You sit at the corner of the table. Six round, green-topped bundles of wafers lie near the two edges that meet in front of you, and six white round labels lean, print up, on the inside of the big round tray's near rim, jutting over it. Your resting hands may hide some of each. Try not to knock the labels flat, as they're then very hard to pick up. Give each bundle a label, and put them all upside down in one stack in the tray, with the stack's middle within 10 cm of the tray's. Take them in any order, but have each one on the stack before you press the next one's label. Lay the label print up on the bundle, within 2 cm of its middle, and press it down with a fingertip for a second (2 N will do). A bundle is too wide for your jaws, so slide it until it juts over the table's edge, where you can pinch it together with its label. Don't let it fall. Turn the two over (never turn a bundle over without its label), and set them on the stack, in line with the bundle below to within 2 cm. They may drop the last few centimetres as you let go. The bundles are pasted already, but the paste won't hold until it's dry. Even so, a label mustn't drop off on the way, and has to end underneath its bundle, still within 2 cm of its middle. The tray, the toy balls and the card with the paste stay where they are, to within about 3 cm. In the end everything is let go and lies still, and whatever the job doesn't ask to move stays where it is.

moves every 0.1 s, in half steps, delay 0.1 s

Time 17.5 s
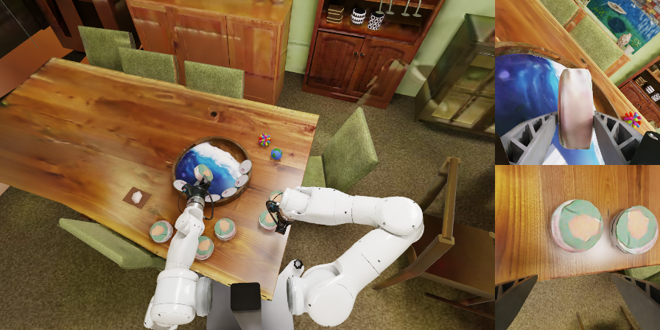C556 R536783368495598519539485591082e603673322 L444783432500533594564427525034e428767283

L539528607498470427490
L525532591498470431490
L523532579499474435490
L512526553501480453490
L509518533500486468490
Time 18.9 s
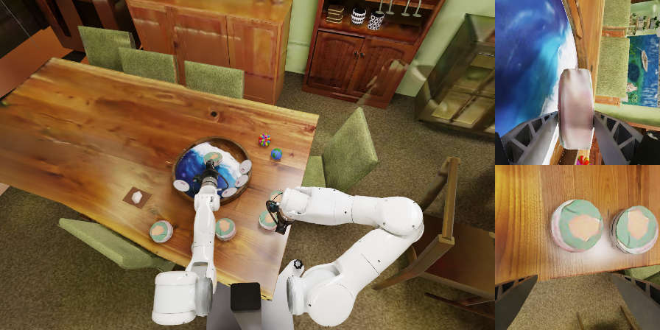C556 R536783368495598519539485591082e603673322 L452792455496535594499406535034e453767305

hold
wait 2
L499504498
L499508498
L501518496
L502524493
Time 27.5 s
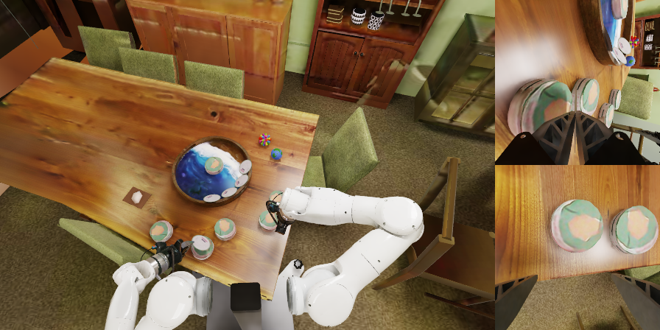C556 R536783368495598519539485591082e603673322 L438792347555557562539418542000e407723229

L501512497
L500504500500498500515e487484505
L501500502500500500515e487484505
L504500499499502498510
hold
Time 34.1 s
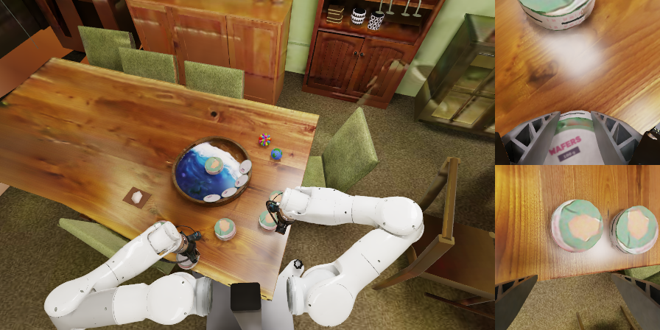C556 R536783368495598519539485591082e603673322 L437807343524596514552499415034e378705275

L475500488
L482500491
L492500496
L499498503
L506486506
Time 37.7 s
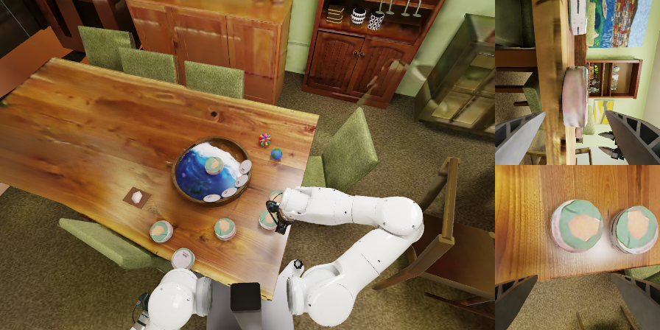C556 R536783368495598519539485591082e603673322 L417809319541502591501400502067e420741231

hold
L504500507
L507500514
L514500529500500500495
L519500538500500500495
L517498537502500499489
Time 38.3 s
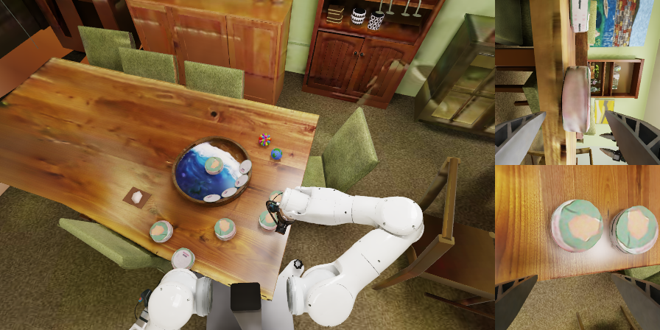C556 R536783368495598519539485591082e603673322 L419809324542503591501400502063e421741231

L513498532501498502491
L509498520500498500491e496496499
L506496511502500499495e490496501
L505504502498502501460
L501502502498500501460
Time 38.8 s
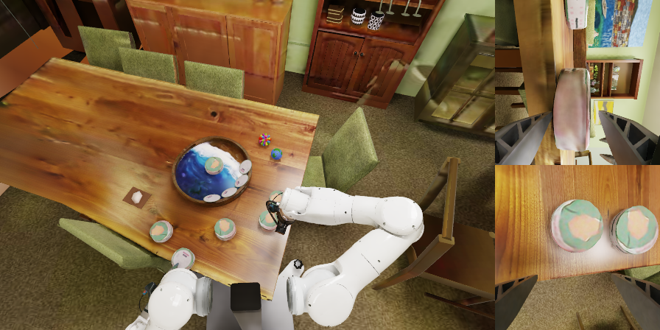C556 R536783368495598519539485591082e603673322 L422809329541502591501400502036e421742231

L500500500500500500464
L500500500500500500465
L500500500500500500465
L500500500500500500466
L500492500
L500484500
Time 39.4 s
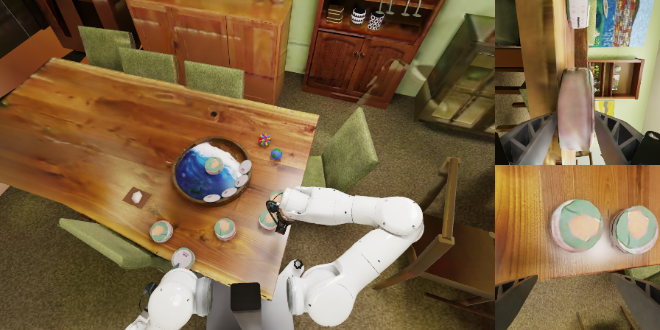C556 R536783368495598519539485591082e603673322 L422809329542502591501400502035e421741231

L502466512505500509490
L503450528510500518490
L511440564519500538490
L519438593527500554490
L528434613532502563490
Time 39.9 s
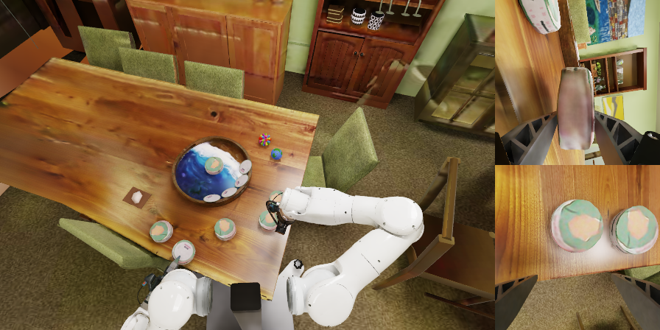C556 R536783368495598519539485591082e603673322 L424799340541504591528404491034e423740229

L531436622534502569490
L533438626533502571490e486524526
L532442624533502571490e474526536
L536446625531506572490
L537450627531504572490
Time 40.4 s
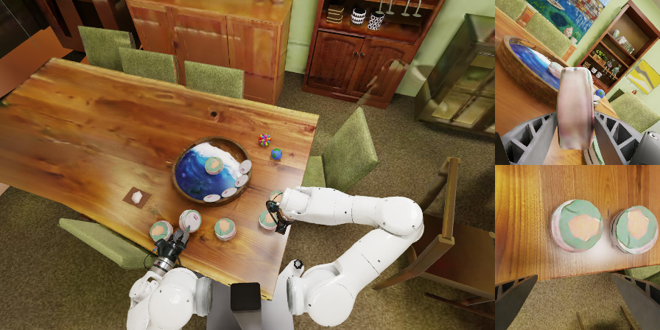C556 R536783368495598519539485591082e603673322 L431786373540506592580448469034e420746237

L535454628531504572490
L537460627527504573490
L534464626528504575490
L538468624528506575490
L534480619524506576490e455514610
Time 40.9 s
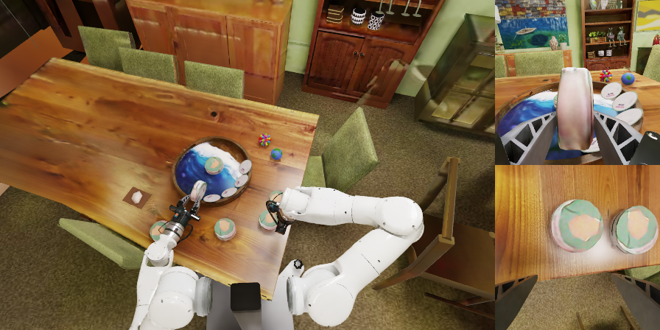C556 R536783368495598519539485591082e603673322 L439778406537510592590521462034e412755258

L533488615522506577490e461506615
L532498612520508578490
L533504609518508578490
L529512604518508578490
L528518600518510578490
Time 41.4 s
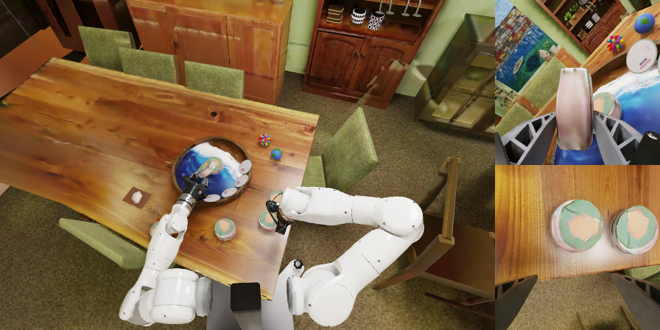C556 R536783368495598519539485591082e603673322 L446777436531519593548581468034e406756287

L524530589513510576490
L522530583512510572490
L521526561507510552490
L514520540505506534490
L505510520503502516490
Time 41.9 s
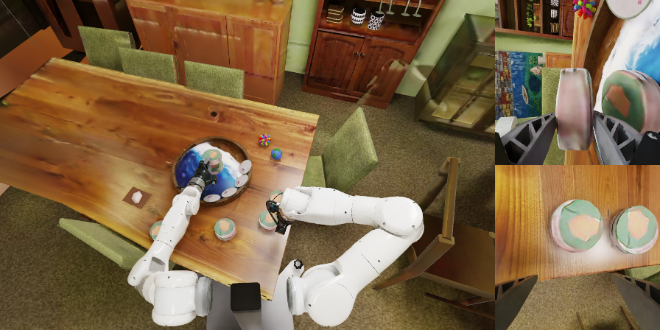C556 R536783368495598519539485591082e603673322 L451784454526526593494596474034e409753307

L504500507
L501494502
L503492503
L503492503
L501494502
hold
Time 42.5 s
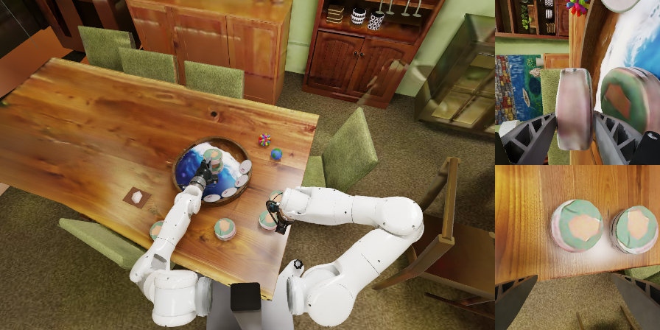C556 R536783368495598519539485591082e603673322 L451785454526526593493597475034e410753309

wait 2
L500504500
L500508500
L500518500
L503524501
L502524499
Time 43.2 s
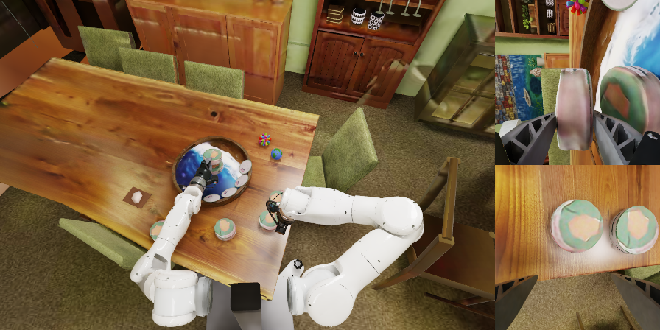C556 R536783368495598519539485591082e603673322 L451787455526526593493597475034e411753309

L502520499
L502514499498502501536
L502510499498502501536
L500506500500500500529
L499508498498500501509
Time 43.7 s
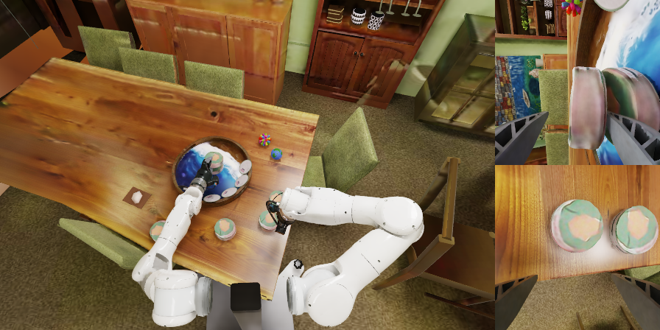C556 R536783368495598519539485591082e603673322 L451789455526525593493597476068e411754310

L501508497
L501508497
L499506498
L499506498
L499504498
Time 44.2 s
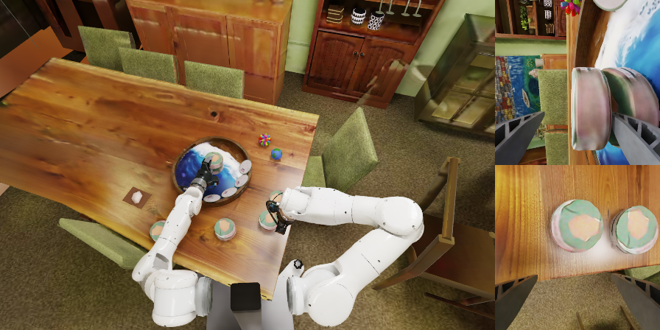C556 R536783368495598519539485591082e603673322 L451789455526526593493597475068e411754309

hold
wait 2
L498502494
L499500490
L494500481
L491498474
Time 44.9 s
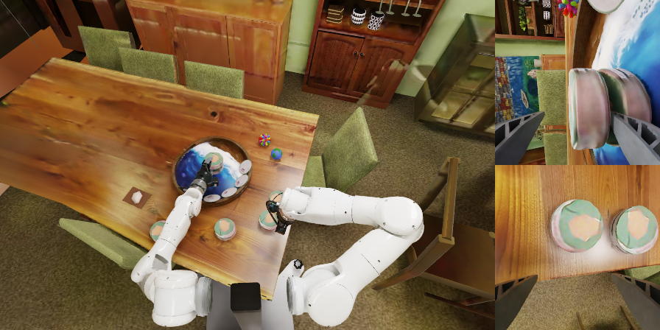C556 R536783368495598519539485591082e603673322 L451790453527527593493596474068e410754307

L488492464500498500500
L489484462498496501500
L491476450489490504487
L496470438479486505487
L508470419475482507475
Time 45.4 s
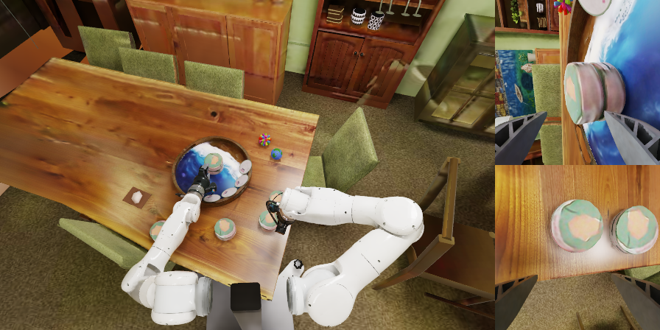C556 R536783368495598519539485591082e603673322 L448787440519536591492593465057e404752299

L512480405471478508481
L527498387473482503479
L528506378479484501487
L527518375480484498491
L527514381486486496500
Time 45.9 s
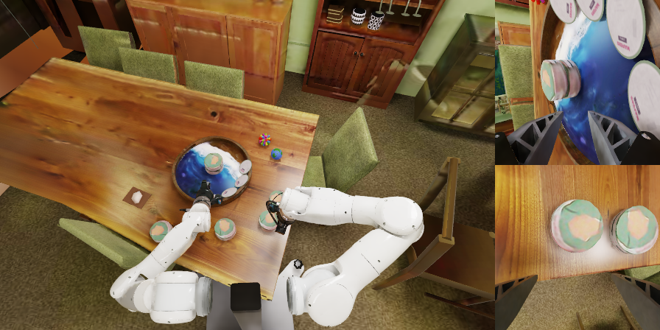C556 R536783368495598519539485591082e603673322 L450787412499557582499582443026e399749293

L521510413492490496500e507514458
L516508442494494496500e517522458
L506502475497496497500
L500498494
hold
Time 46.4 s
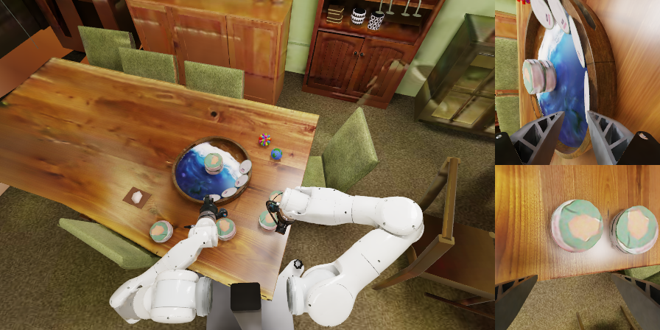C556 R536783368495598519539485591082e603673322 L453789398497561579504579439025e399751286

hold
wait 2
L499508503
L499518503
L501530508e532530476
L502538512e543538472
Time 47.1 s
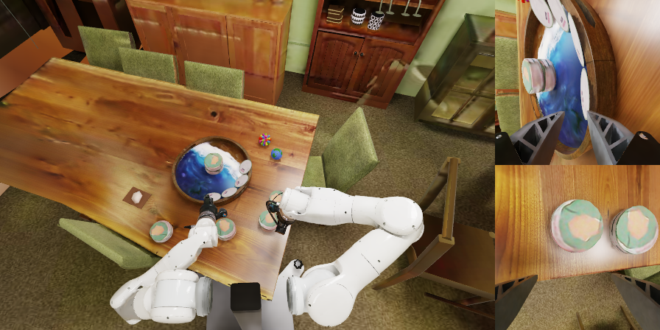C556 R536783368495598519539485591082e603673322 L453792399497560580503580440025e401752285

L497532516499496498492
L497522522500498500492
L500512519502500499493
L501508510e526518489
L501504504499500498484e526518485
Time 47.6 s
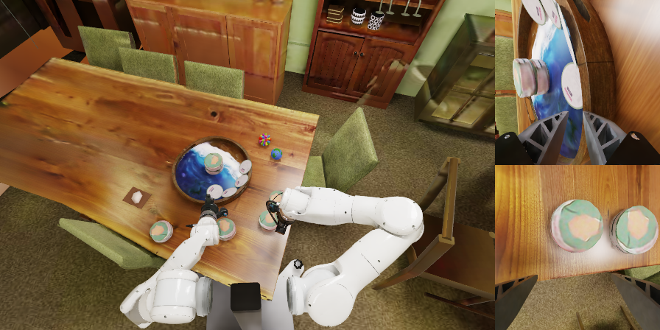C556 R536783368495598519539485591082e603673322 L453797403497560580504580440015e407757283

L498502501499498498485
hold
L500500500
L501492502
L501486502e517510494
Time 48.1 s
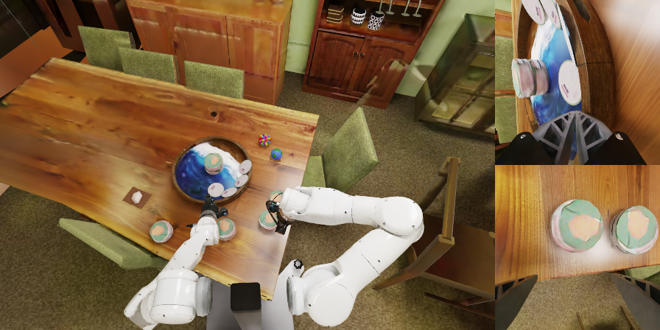C556 R536783368495598519539485591082e603673322 L453797403496561579505580440000e409759280

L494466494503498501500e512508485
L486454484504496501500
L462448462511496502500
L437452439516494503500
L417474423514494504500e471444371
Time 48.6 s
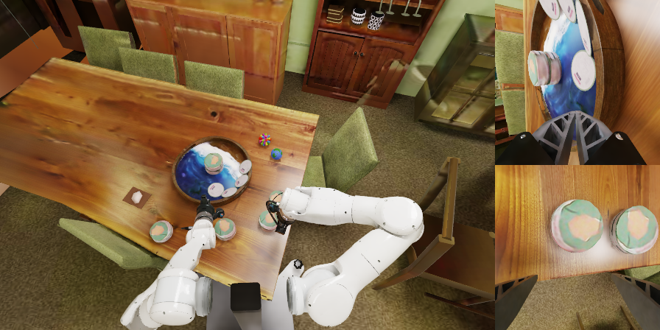C556 R536783368495598519539485591082e603673322 L445787395493555584505584446000e407754268

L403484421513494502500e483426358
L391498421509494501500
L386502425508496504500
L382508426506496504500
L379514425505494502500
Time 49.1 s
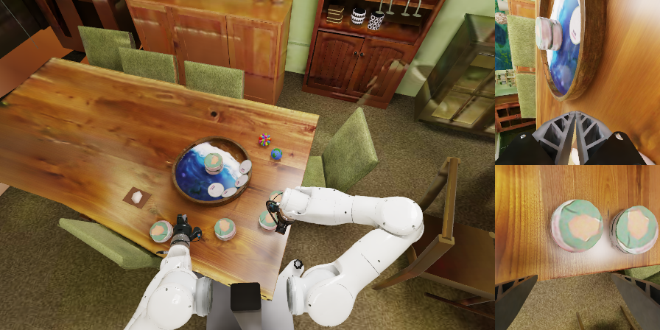C556 R536783368495598519539485591082e603673322 L420787375491547588506588454000e405734238

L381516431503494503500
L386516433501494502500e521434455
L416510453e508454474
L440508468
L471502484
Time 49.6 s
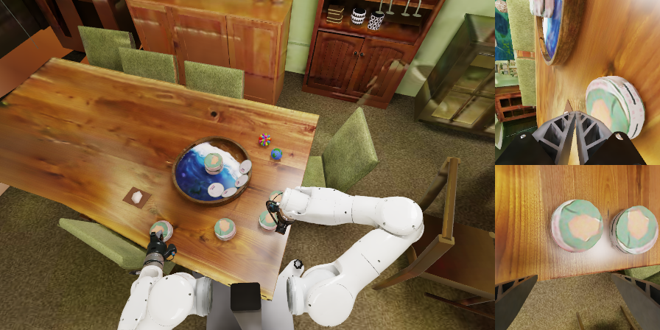C556 R536783368495598519539485591082e603673322 L398790362488545589506589455000e410720225

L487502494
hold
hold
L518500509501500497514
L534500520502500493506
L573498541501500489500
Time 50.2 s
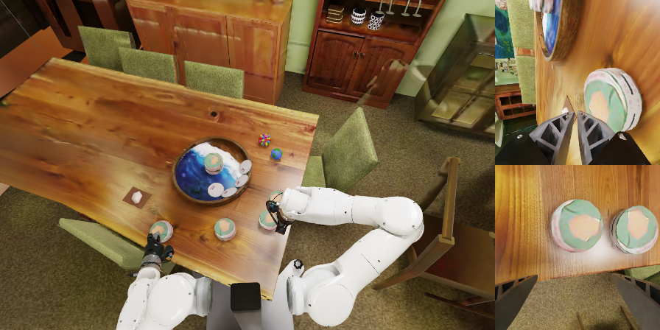C556 R536783368495598519539485591082e603673322 L399790362488545589508589456007e410722227

L599498555501500485500
L623496564502502480509
L623500564500502481509
L628498566501504483510e478576579
L628498564499504484506e485580592
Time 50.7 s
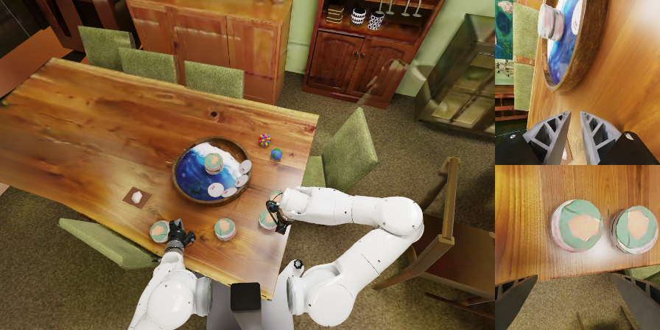C556 R536783368495598519539485591082e603673322 L425790378493546588522587456013e408738240

L629500564497506486508
L628500564497504486506
L625502563497506486506
L626502565498508488500
L616504562496508489500
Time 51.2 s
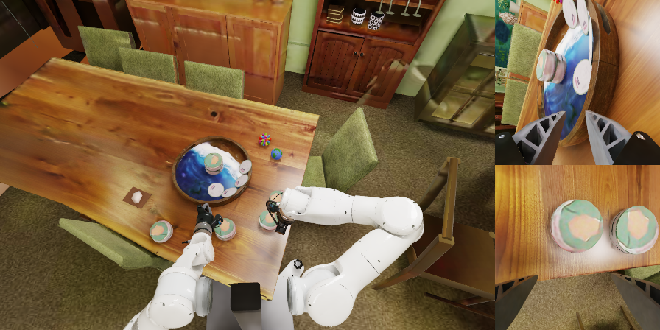C556 R536783368495598519539485591082e603673322 L456790395501548588530583454023e413758263

L612502561496510489500e573552577
L579502547498508494500e566538549
L553502531499504496500
L524504515
L508502504
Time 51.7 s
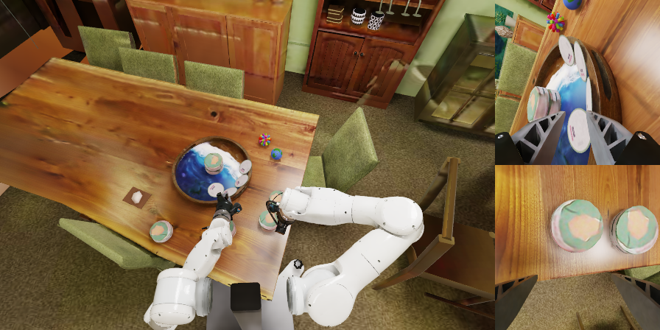C556 R536783368495598519539485591082e603673322 L474790406509549586532581451023e424767277

hold
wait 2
L504506501
L507512502
L510522505
L509526508e528508490
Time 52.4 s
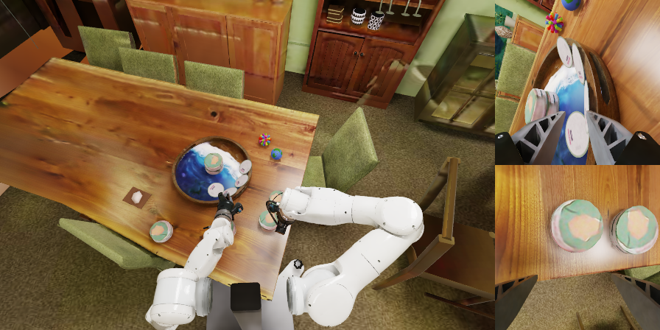C556 R536783368495598519539485591082e603673322 L475792407509549587532581451023e426767278

L509526514e530510496
L502524518
L501514521500500500493
L502510518499500498493
L501504515499500498493
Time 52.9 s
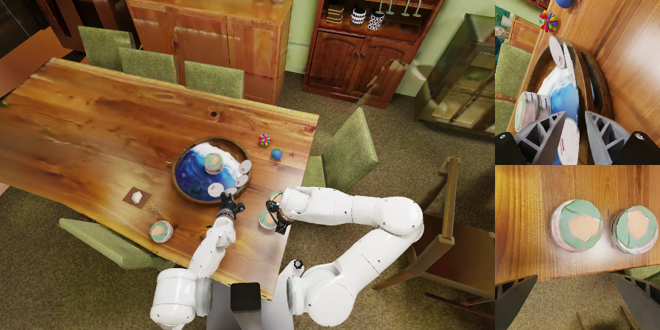C556 R536783368495598519539485591082e603673322 L477797410509550586532581450017e431769278

L499502511
L500500506500500500484
L501500502500500500485e511502496
Le511502494
L497500499
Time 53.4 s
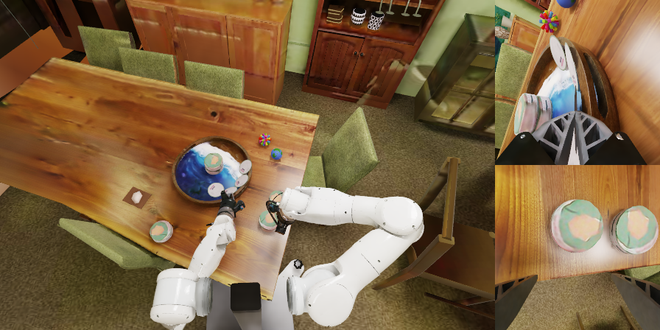C556 R536783368495598519539485591082e603673322 L477798412509550586532580450000e432769279

L498492501
L496486501
L484468495501500504500
L470456487503500508500
L439454464505500513500
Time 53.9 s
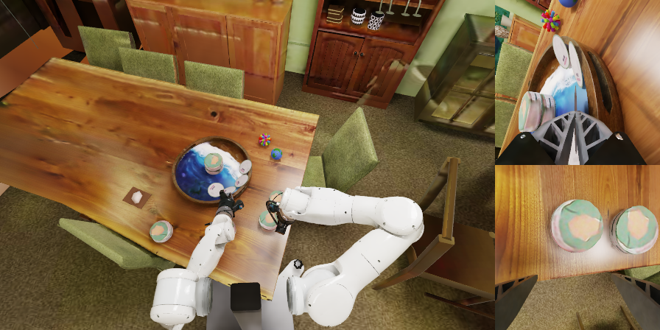C556 R536783368495598519539485591082e603673322 L474792410508550586530581450000e427767276

L413462443505502520500
L395474432505500521500
L389478428505500520500e435444402
L385490423504498518500e442430393
L380490427506496517500
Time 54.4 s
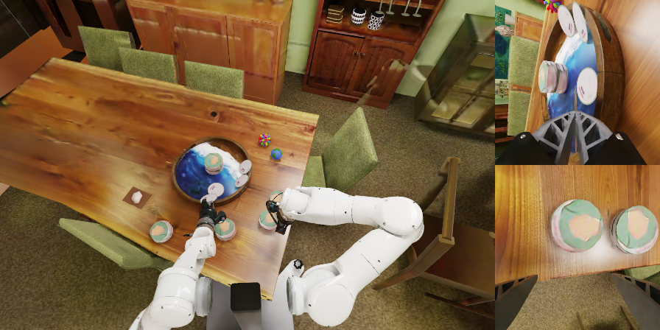C556 R536783368495598519539485591082e603673322 L448787393500547588516587453000e413755258

L382500426503496516500
L380502427503494514500
L377508426502492512500
L375510426504492511500
L377514430503490509500
